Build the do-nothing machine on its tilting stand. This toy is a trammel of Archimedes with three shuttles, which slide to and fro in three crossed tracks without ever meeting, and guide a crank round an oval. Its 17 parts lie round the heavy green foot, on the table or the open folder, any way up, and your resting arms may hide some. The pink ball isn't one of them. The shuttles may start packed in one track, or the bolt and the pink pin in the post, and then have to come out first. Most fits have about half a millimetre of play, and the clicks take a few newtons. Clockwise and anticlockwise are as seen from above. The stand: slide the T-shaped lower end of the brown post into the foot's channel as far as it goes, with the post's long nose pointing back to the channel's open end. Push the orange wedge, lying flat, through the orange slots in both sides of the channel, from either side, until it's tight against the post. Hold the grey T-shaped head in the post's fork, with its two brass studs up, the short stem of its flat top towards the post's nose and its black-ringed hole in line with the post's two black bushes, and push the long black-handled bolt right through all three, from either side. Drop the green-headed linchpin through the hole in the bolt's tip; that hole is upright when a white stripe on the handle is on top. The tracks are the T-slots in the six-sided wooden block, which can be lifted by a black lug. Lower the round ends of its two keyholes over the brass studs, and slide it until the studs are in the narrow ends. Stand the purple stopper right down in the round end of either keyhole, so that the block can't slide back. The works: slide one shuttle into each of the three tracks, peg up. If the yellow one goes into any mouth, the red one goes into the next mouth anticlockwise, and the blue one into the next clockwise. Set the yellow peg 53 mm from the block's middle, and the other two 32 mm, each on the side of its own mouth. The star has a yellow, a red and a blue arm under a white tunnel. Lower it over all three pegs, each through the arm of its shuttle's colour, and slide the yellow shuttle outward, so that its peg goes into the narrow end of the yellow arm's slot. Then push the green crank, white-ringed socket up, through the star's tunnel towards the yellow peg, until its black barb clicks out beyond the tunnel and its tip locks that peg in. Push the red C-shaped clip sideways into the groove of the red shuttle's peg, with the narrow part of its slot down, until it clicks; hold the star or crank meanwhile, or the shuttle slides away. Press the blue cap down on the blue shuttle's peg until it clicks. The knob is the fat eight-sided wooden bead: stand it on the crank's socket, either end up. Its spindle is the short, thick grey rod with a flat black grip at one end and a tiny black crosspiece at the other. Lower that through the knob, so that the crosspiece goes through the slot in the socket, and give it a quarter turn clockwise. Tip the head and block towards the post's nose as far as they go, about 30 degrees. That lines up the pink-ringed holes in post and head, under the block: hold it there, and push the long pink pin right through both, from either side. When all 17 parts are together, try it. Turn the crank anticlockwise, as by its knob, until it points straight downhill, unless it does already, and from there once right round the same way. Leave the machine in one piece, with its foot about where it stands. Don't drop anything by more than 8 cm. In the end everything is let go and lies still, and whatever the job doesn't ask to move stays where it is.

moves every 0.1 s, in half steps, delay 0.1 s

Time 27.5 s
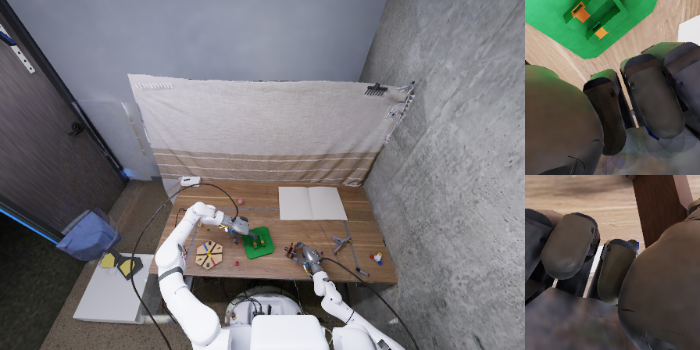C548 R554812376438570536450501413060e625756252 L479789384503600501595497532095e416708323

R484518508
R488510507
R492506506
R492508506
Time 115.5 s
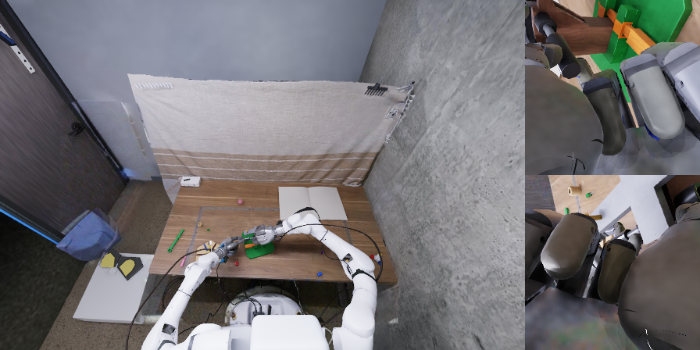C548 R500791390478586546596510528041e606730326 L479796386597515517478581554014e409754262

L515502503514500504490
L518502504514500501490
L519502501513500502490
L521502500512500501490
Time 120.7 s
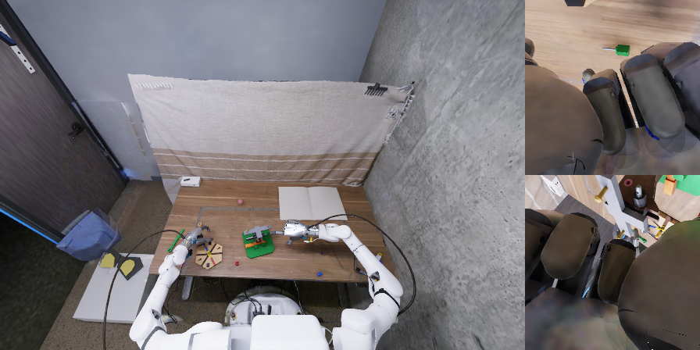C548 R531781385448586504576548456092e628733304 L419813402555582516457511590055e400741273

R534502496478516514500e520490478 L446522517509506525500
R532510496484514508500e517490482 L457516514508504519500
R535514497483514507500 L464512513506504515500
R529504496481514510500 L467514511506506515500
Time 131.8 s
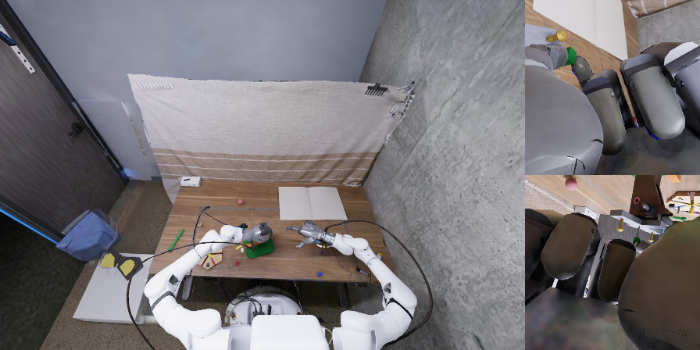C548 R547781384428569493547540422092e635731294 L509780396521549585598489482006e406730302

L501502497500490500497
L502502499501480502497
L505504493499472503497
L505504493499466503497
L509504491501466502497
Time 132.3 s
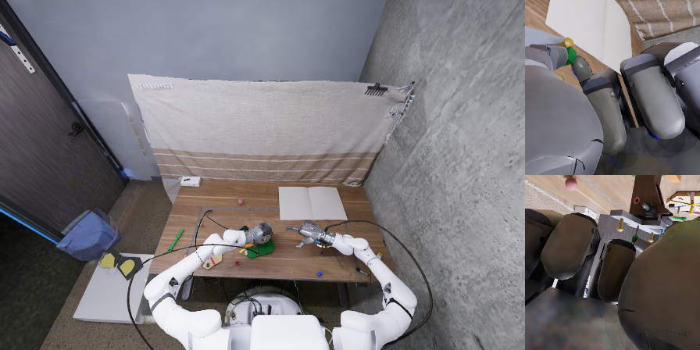C548 R547781384428569493547540422092e635731294 L508781396502548587600491503006e406732301

L515502490500466500497
L515502490500466500497
L516502492500466500497
L514504492500466500497
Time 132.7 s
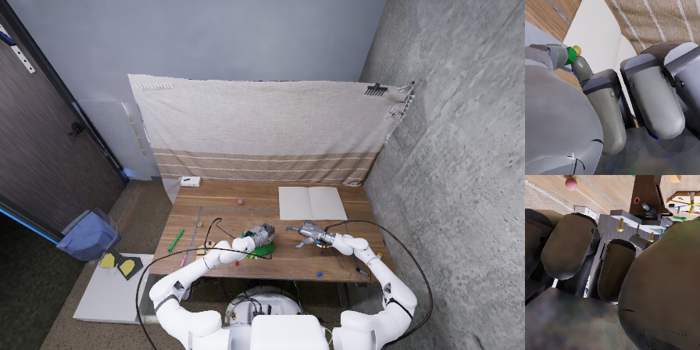C548 R547781384428569493547540422092e635731294 L508781396478547585596493529006e410738301

L515506490500466500497
L515506490500466500497
L517508489498466501497
L516508492498464501497
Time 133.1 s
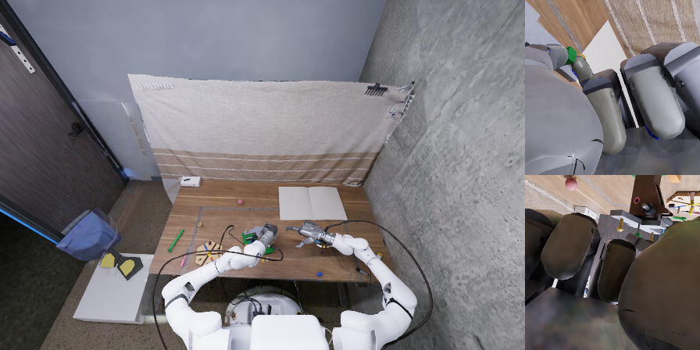C548 R547781384428569493547540422092e635731294 L509782396455546577585494553006e420747303

L515508494500464500497
L513510495500470500497
L512514493498474501497
L507516496498484501497
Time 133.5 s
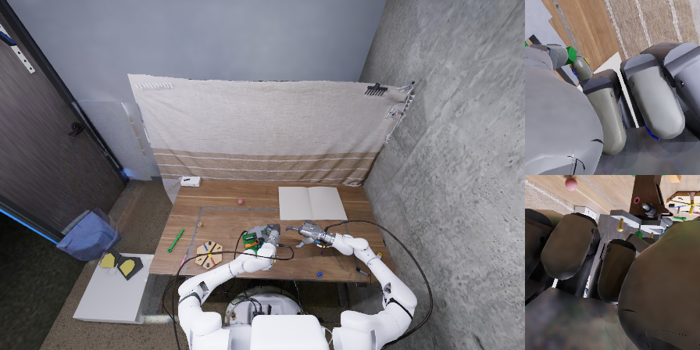C548 R547781384428569493547540422092e635731294 L509783395438545564570495571006e431754306

L510518497499494498497
L502518499500496500497
L504518498
L505512497
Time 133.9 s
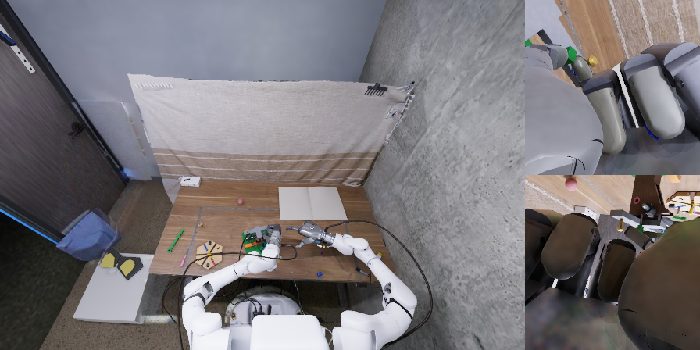C548 R547781384428569493547540422092e635731294 L510786395436545562568495573006e434756306

L504506498
L504502498e509508495
L504502500e509508495
L504500500
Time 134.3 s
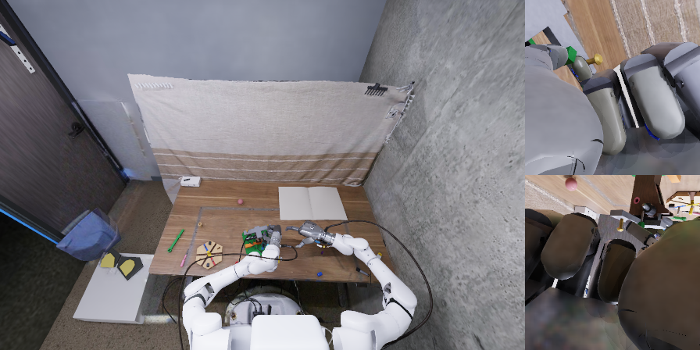C548 R547781384428569493547540422092e635731294 L510787395436545562568495573006e435757305

hold
hold
hold
hold
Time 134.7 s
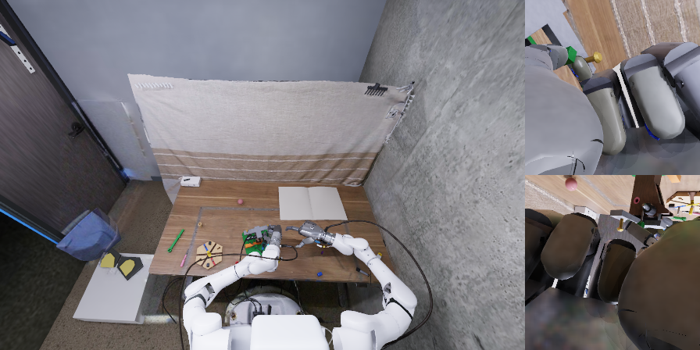C548 R547781384428569493547540422092e635731294 L511787395436545562568495573006e436757305

hold
hold
L498502496499498503497
L497504495499498507497
L500504496499500507497
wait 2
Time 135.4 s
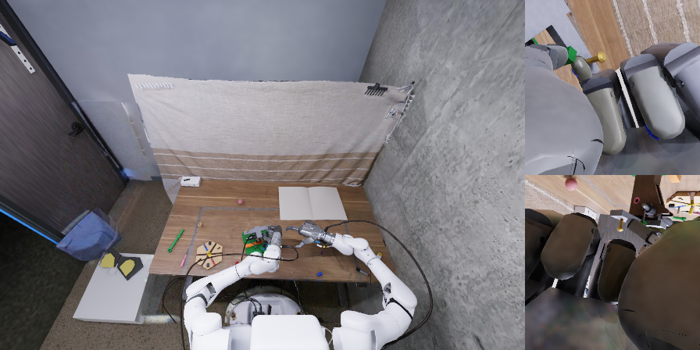C548 R547781384428569493547540422092e635731294 L510788394434543561567498574006e437757305

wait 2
L500502500
L500504500
L500506500
L503506501
L502508499
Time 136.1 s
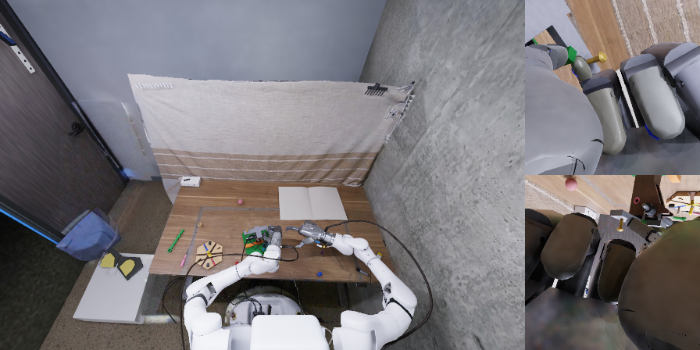C548 R547781384428569493547540422092e635731294 L510788395434543562567498574006e437757305

L502510499e507514487
L499508498e507512487
L499504498
hold
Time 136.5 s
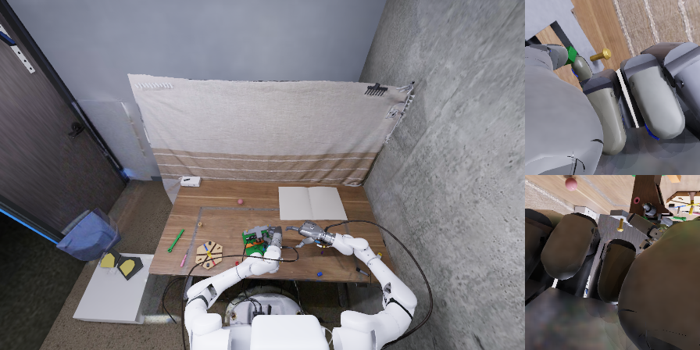C548 R547781384428569493547540422092e635731294 L510789394434543562567498574006e438759304

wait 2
L500500500
L500502500
L500504500502500499497
L500506500
L497506499
L497506499e504508491
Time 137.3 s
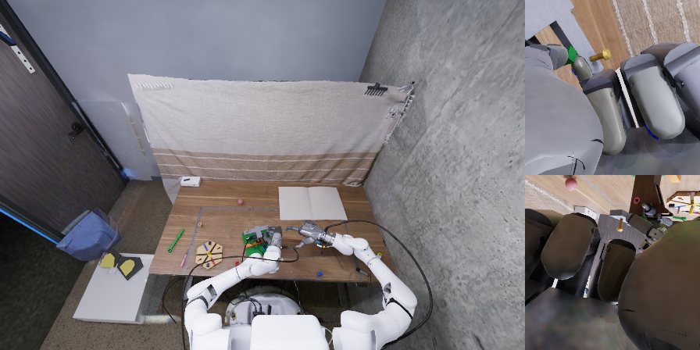C548 R547781384428569493547540422092e635731294 L511790394434543562567497574006e438759303

L497504499e504508491
hold
hold
hold
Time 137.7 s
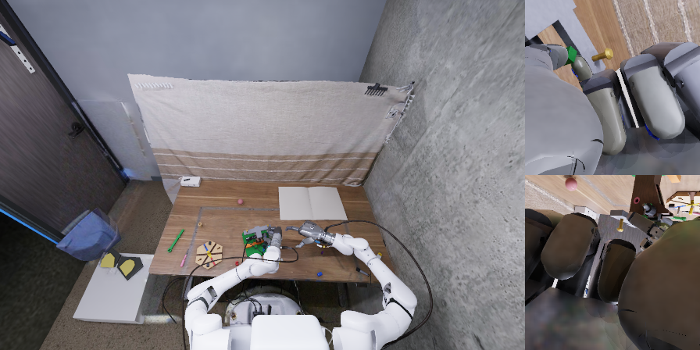C548 R547781384428569493547540422092e635731294 L510790394434543562567497574006e438760302

hold
hold
L500502500501500502514
L500500500501500502514
L500500500500500500510
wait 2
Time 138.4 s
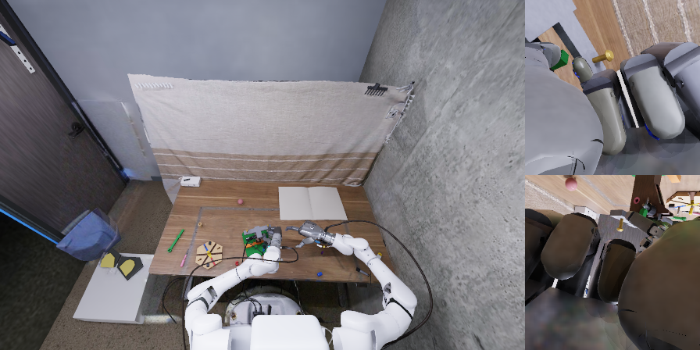C548 R547781384428569493547540422092e635731294 L510790394434542562567497574015e438760302

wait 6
L510484493
L517468484
L512452484501500497540
L499448489500498496540
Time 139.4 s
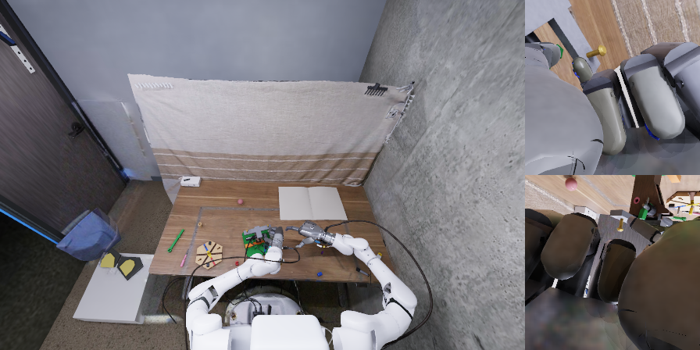C548 R547781384428569493547540422092e635731294 L512785392434544562567497574035e438760302

L467452493498492488522
L442458493494488480500e467504472
L448476496495490487500e476508472
L444488496495490487500
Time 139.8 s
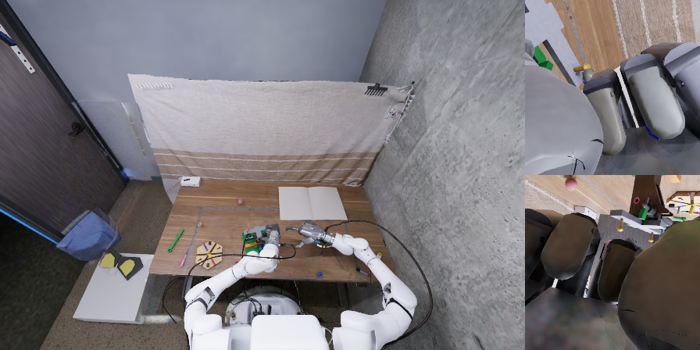C548 R547781384428569493547540422092e635731294 L506777390436552557563492577055e435760300

L434494492492488481500
L429490495494486480500
L429492495494488480500
L424496493493488479500
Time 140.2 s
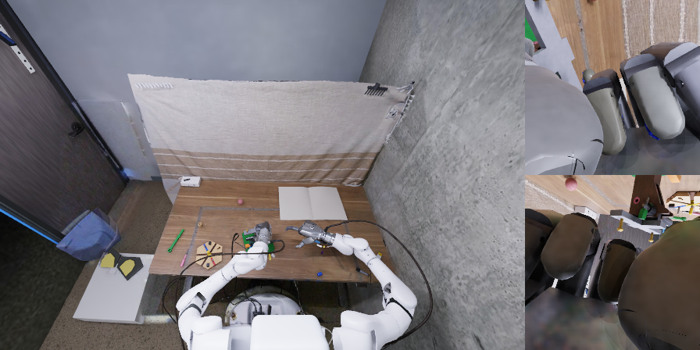C548 R547781384428569493547540422092e635731294 L495776388441564549556488582055e427759294

L426498494495486482500
L426500494494486480500
L425506490492486477500
L425504495493486483500
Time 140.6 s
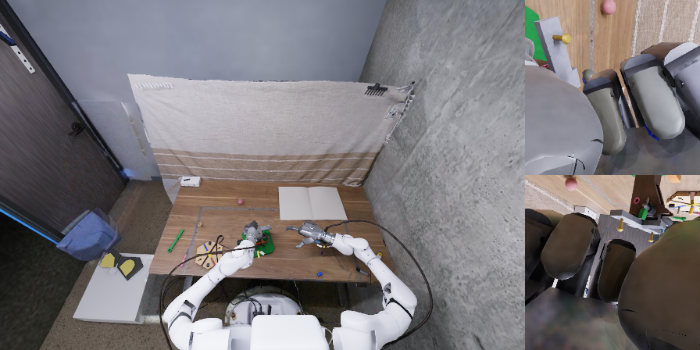C548 R547781384428569493547540422092e635731294 L482776386449575541547484587055e417756285

L426508492493486483500
L425510490493486479500e447464447
L426510492493488483500e451462451
L424514493492488484500
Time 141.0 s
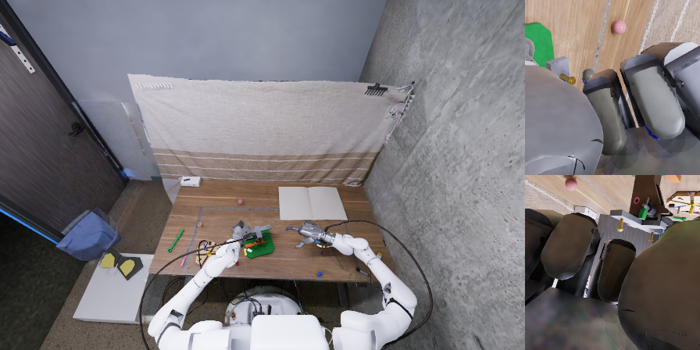C548 R547781384428569493547540422092e635731294 L470777385457584534538483591055e409751275

L421518492491486480500
L424518493493486483500
L425522490493486483500
L424524489491486480500
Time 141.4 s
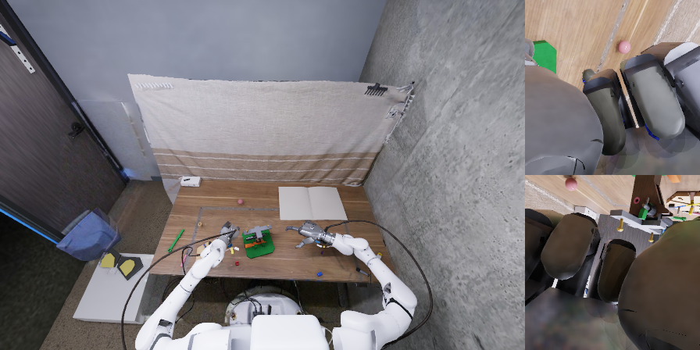C548 R547781384428569493547540422092e635731294 L458780383469591526528482594055e404747265

L427524491492488484500
L427526491492488484500
L427530491491488480500
L430528492493486483500
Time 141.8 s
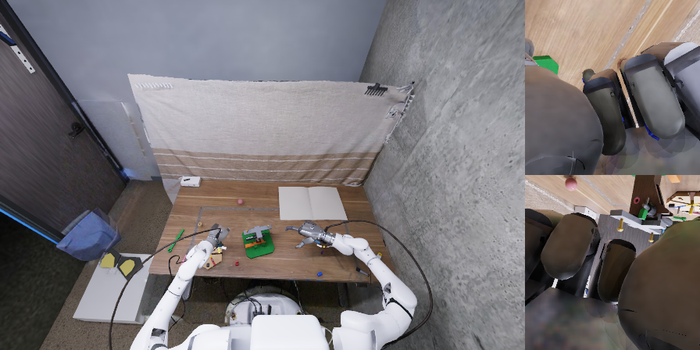C548 R547781384428569493547540422092e635731294 L445785381480596519519485597055e403746258

L430530492493486483500
L433534488491488480500
L434534490491488482500e496492484
L434534492493488483500e496490488
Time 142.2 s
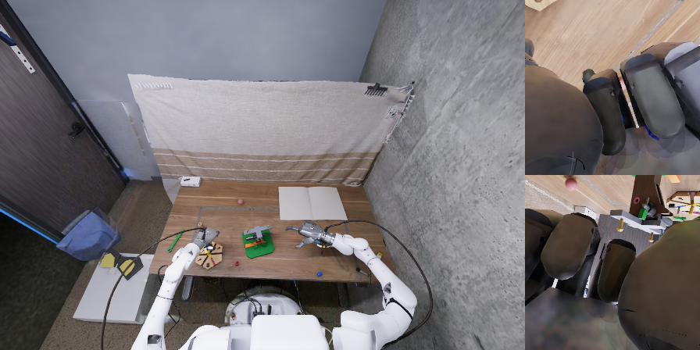C548 R547781384428569493547540422092e635731294 L433791380492599513508488599055e403746253

L434538490492490481500
L435538489492490484500
L437538493492490486500
L446536492494490485500
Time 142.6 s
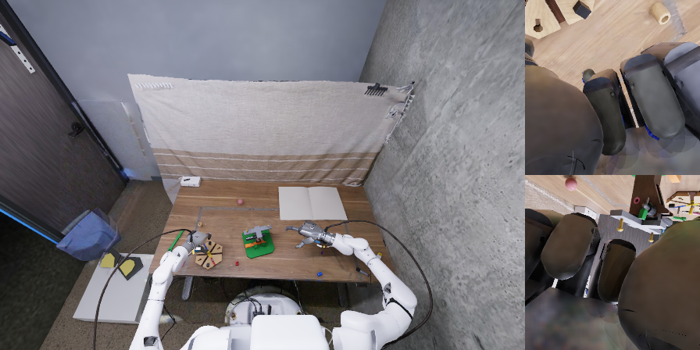C548 R547781384428569493547540422092e635731294 L422797378504600509501491600055e402745252

L449534493494490485500
L464524496494494489500
L471522497496496493500
L478520498497498495500
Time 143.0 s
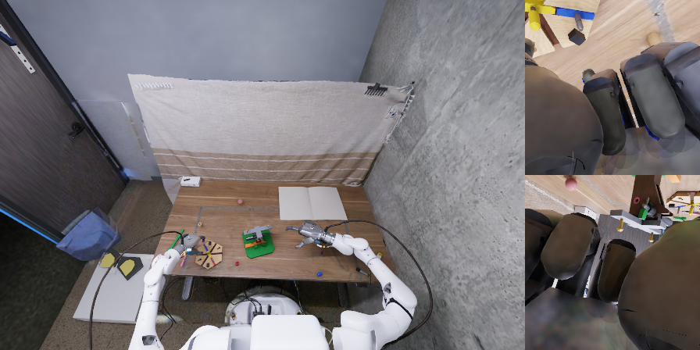C548 R547781384428569493547540422092e635731294 L415802377512599506496495600055e402745253

L480518497497496495500
L486514499
L488512499498498496500
L489514497
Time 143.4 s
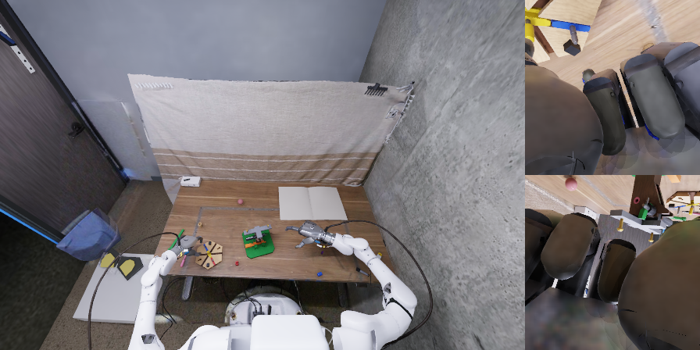C548 R547781384428569493547540422092e635731294 L412805377515599505493496600055e402745254

L487512498498498496500
L487512498
L491508500498500496500
L497506499
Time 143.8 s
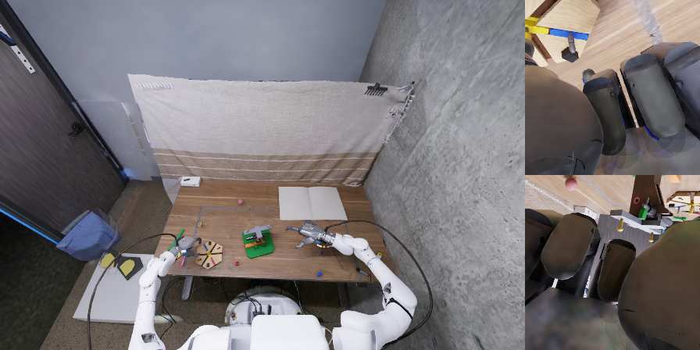C548 R547781384428569493547540422092e635731294 L410807376518598504492497600055e402745255

hold
hold
hold
L508514516499500503469
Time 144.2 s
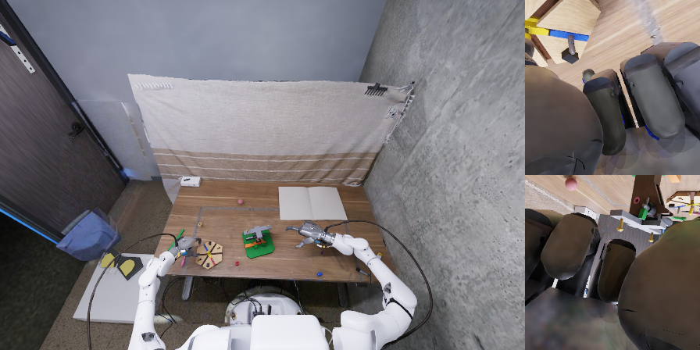C548 R547781384428569493547540422092e635731294 L410807377518598504492497600055e403746256

L516524534499500503469
L524530544500500500488
L522530541
L517522527
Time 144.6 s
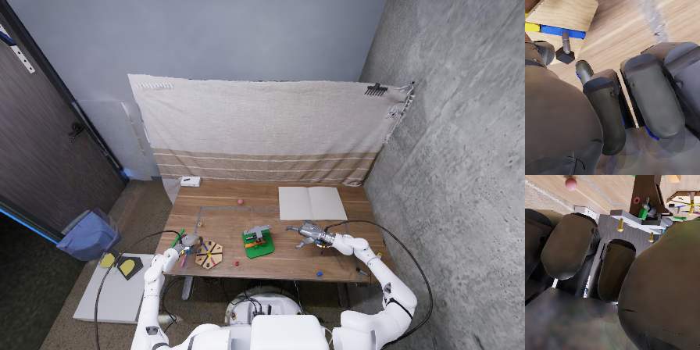C548 R547781384428569493547540422092e635731294 L413812383517598504492497600024e404747261

L512522518
L509524513
L509524509
L507516505
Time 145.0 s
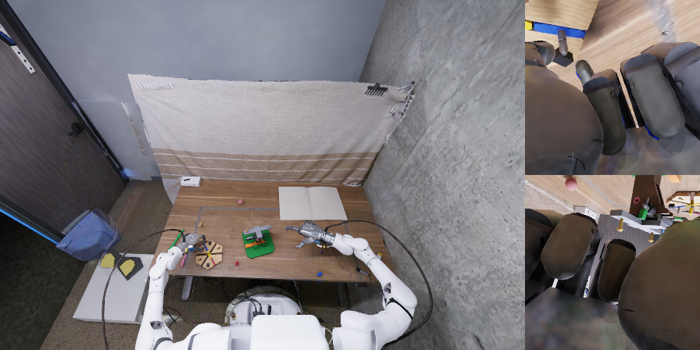C548 R547781384428569493547540422092e635731294 L415816386517598504492497600024e405749265

L504514503
L503516501
L504518500
L504514500
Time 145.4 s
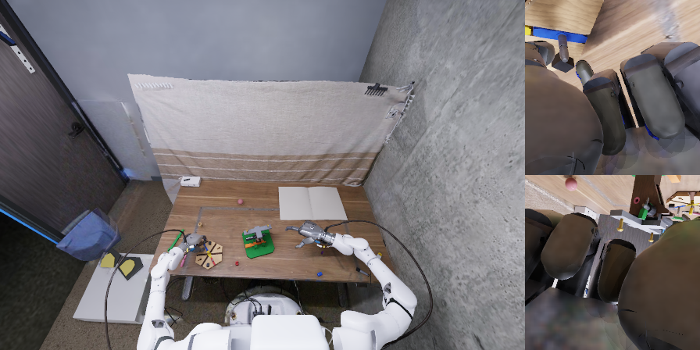C548 R547781384428569493547540422092e635731294 L415819387517598504492497600024e406750266

L504512500
L504512500
L504510500
L502506499
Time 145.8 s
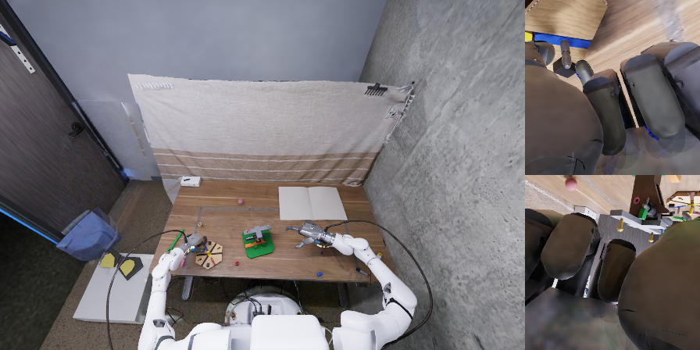C548 R547781384428569493547540422092e635731294 L416821387517598504492497600024e406750266

hold
hold
L502502499500500500475
L502502499500500500475
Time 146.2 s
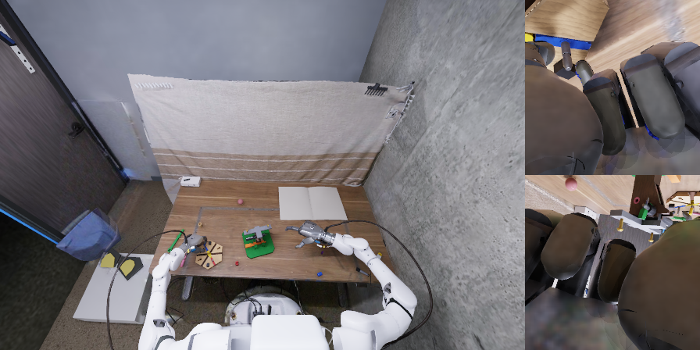C548 R547781384428569493547540422092e635731294 L416821387517598504492497600005e406751266

hold
hold
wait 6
L492500511
L484500522
